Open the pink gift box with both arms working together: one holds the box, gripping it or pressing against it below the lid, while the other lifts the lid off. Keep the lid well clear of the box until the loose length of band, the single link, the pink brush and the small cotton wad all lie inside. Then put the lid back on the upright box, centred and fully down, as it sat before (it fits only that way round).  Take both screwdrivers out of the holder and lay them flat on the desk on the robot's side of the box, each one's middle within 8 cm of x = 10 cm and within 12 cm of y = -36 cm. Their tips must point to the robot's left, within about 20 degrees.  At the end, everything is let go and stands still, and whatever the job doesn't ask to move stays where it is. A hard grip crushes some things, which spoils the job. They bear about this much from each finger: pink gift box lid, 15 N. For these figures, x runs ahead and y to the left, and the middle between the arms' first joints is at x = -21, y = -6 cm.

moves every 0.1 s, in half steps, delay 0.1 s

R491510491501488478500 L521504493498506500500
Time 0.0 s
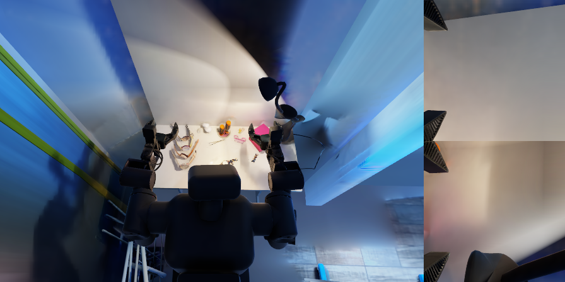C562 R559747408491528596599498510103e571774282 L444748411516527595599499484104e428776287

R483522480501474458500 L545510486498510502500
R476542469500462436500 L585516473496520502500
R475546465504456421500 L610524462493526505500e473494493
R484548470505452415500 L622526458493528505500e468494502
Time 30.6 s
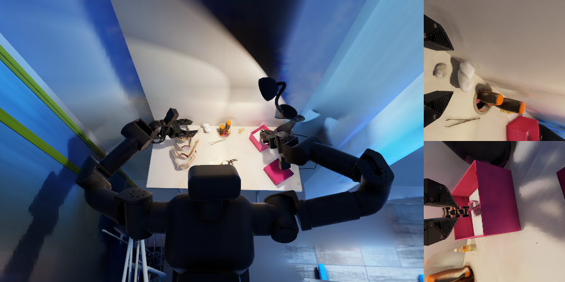C562 R566775405479570568405501470015e625685304 L477783420573556539548500412059e384735324

R500538496498500500514
R500516496498500500510
R498502500500500500507
hold
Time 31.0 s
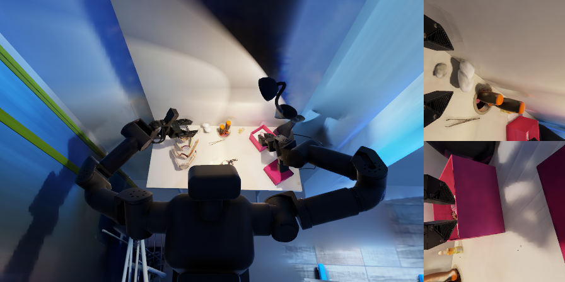C562 R566782404479571568405500470023e624686307 L477783420573556539548500412059e384735324

hold
hold
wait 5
R504462487
R507424477
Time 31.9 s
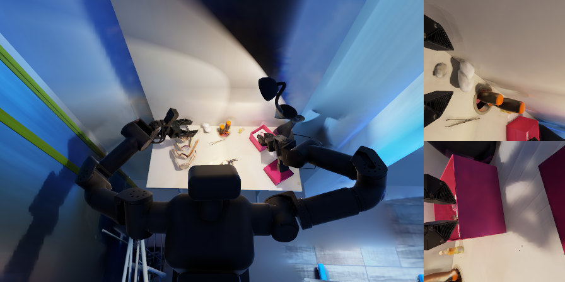C562 R566781404479571567405501470024e624685307 L477783420573556539548500412059e384735324

R473436477500494500500
R441468477498488498500
R415502452489482495500
R399514438487478494500
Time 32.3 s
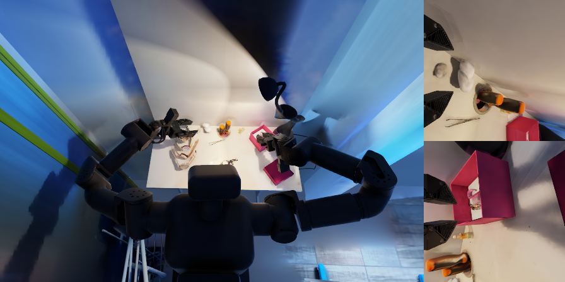C562 R559772398476573564406501465024e624682303 L477783420573556539548500412059e384735324

R398532428487474492507
R403544421485474492507
R407552417483474492507
R409550419485474494500
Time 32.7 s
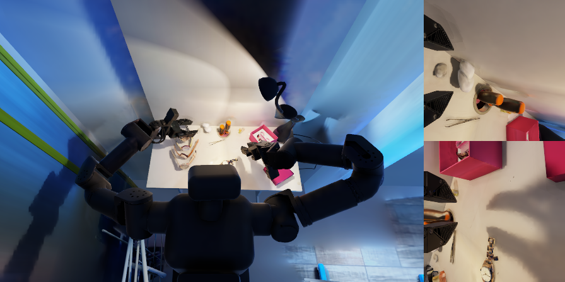C562 R539778384471580553414502449029e617674316 L477783420573556539548500412059e384735324

R427542433487480496500
R443534447489484495500
R470518471494492497500
R490506487
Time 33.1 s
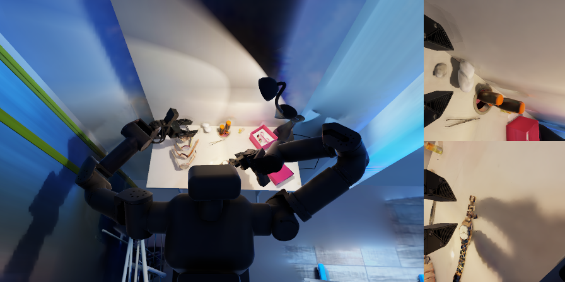C562 R525785372467585542421500438032e608672328 L477783420573556539548500412059e384735324

hold
hold
R498524500502500502489 L511524505500500500477
R496548500506500503489 L522548511500500500477
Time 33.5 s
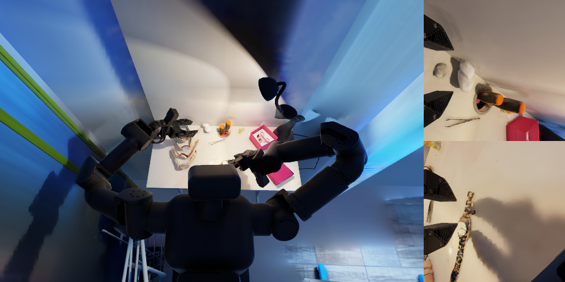C562 R524786373466583544422501438030e607674330 L477783421573556540548501412054e385736324

R503550494500500502490 L525550507498500498480
R505540491496500502495 L521534503498500498491
R502526500 L517526506
R504524498 L517526508
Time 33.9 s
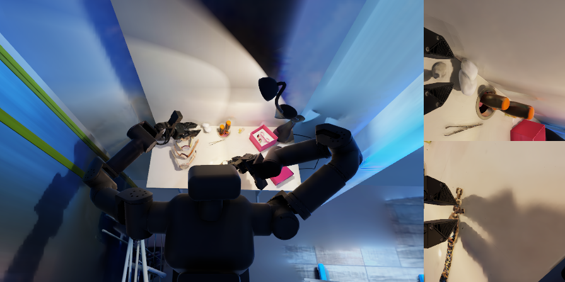C562 R524794372464582544422500438020e607679333 L482791422573556540548500412034e388740326

R504514498500502498487 L511518505500500500475
R504506500500502498487 L504506500500500500475
R504506498500500498491 L500502500500500500483
R506506497 L500502498500500500493
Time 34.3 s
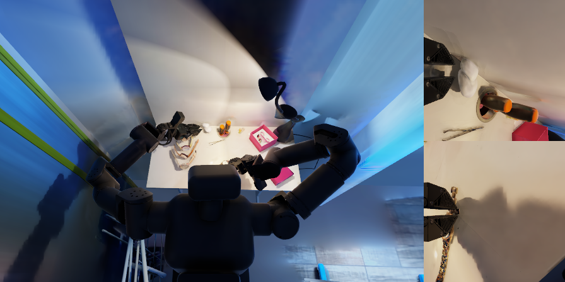C562 R524795373465582545421500438008e607680334 L483793423573556540548500412017e390741327

R506506497 L500502498500500500493
R505506495 L500502498500502500493
R505506495
R506506497
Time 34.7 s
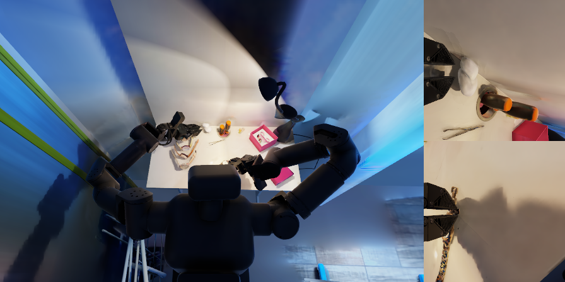C562 R524795373465582545422501438007e607680333 L483793423573556539547500412017e389741327

R506506497
R506506497
R506506497
R506506497
R506506497
R506506497
R506506497
R506506497
R506506497
R506506497
R506506497
R506506497
R510476501500500502500 L487476490
R515444504502502502500 L473452479
R539428539509504507500 L485418458500498504490
R567432564513502510500 L502402437499496506490
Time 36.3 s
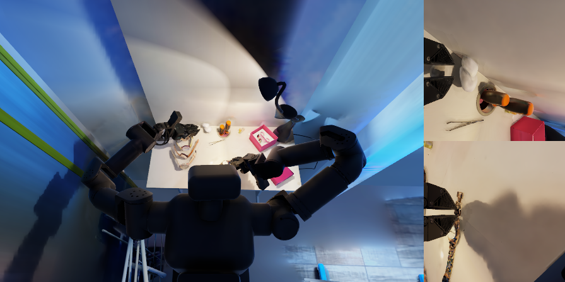C562 R527789373464582545421499438007e611678328 L480788419573557539548499412016e386738325

R591440579515506508500 L546398434500498504490
R591440583515506508500 L573412442501498506490
R589444586515506508500 L613434452499500504490
R588448588515506508500 L633450469500500504490e596550577
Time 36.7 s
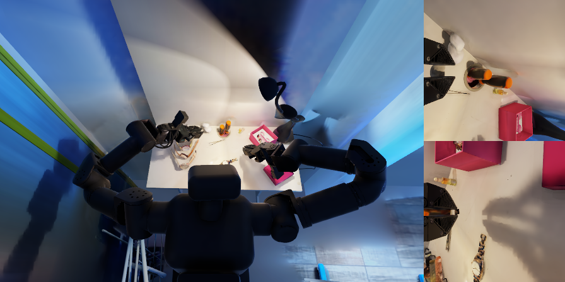C562 R543778387460576552421499439007e621678311 L489772407568562540552499414016e386734327

R578466595511506505500 L645460470500502502490e621556580
R573482602506504503500e487484526 L649458467498502498490
R552508580 L620466475
R537530554 L596470482500502500490
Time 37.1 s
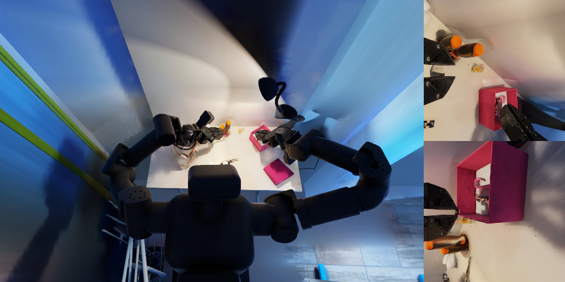C562 R560773407458571557419500441007e622680309 L518765401565564540553500415016e407742341

R515546522 L549486488
R505552507 L523492491e503484512
R500534498500500500510 Le487484506
R498510498500500500510 L496502502
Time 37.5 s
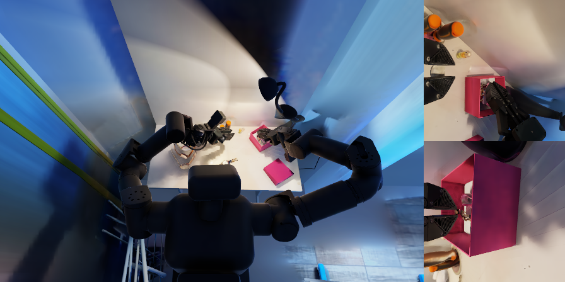C562 R562782409459571557419500441008e620681314 L524763399565565540552500415016e415742346

R497494504502500502508
R497494504
R497496504
R499494504
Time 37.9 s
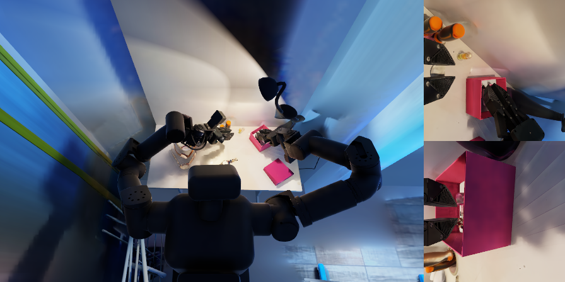C562 R562782409459571557419500442016e620681314 L524764399565565540552500415016e414741346

R498496502
hold
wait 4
R507462491 L523502503
R514424480 L547504504
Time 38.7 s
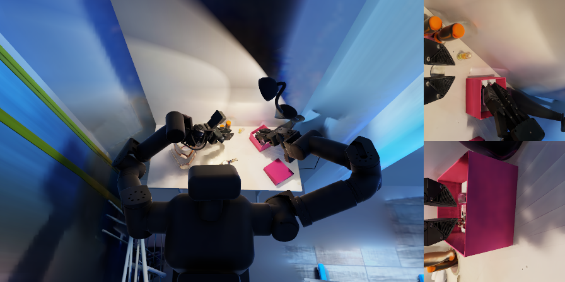C562 R562781409458571557419500441016e621682312 L525764400565565540553500415016e416741346

R523438459504500501511 L585508505
R529472440506500503511 L610512506498500502490
R523500429505500505528 L625512502
R517492441507502507523 L579504500e557478523
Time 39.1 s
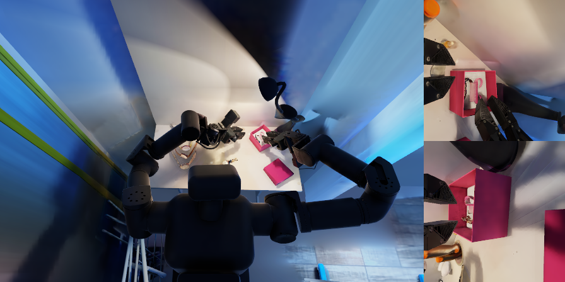C562 R567774399458570558419501441028e626684296 L541766402564566540554500416016e430741350

R536494415509502507516e475392445 L577504500e555472519
R546536387511504507540e478420450 L585514516500498504490
R543578376509506509536 L605520503
R525582392505504511540 L573530501
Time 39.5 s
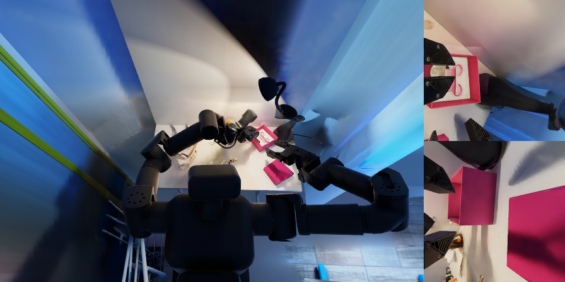C562 R573777379453559566419502441073e625675285 L562769404563567540554500416016e444738354

R522568415505504509531 L540544501
R514540454500504504520 L517554506e504496501
R509522479496504500510 L510558501e498496502
R504504498 L497536504500500504515
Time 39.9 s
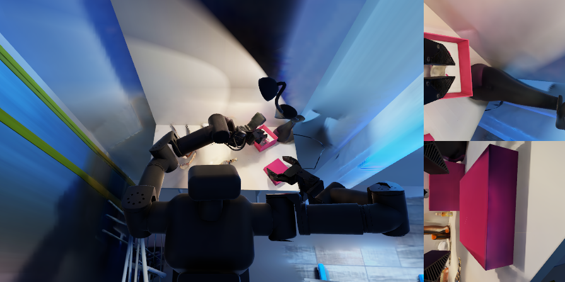C562 R575786369452555568418501443102e626679283 L568777404564566539553499415016e450737354

R502502498 L495514505500500504515
R502502498 L498500502500500502512
R502502498 L500502500500500500505
hold
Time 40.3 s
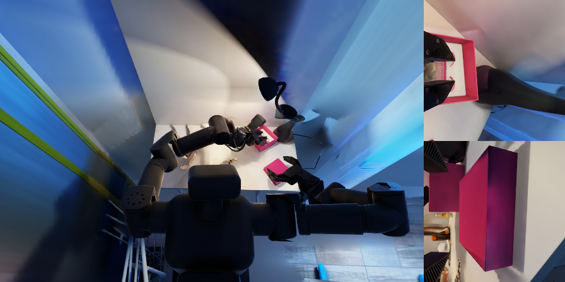C562 R575786369453555569418501443104e626679283 L568780404563567540554500416029e450736354

hold
hold
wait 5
R492514513 L487460490
R483526526 L473422481
